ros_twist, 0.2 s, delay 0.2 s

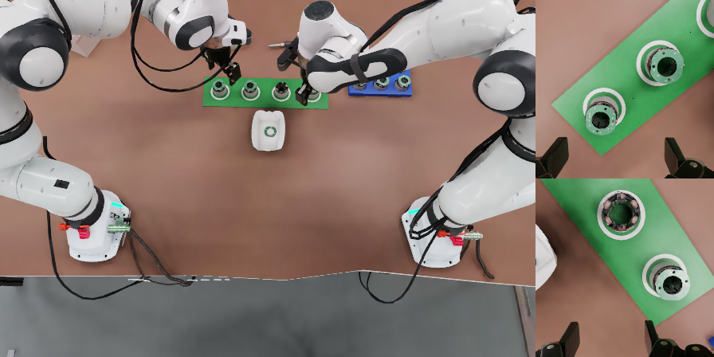R 378 -135 114, -4 -4 -100, 82 -57 -1, 64. L 441 153 119, -4 0 -100, -65 -76 3, 85. Camera -238 3 1142, 31 -1 -95, 2 -100 1

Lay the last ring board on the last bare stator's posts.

right_twist: {linear: {x: -0.114, y: 0.171, z: -0.033}, angular: {x: 0.09, y: 0.00, z: 0.66}}
right_gripper: {position: 0.064}
left_twist: {linear: {x: -0.021, y: 0.100, z: 0.025}, angular: {x: -0.01, y: -0.02, z: 0.14}}
left_gripper: {position: 0.085}
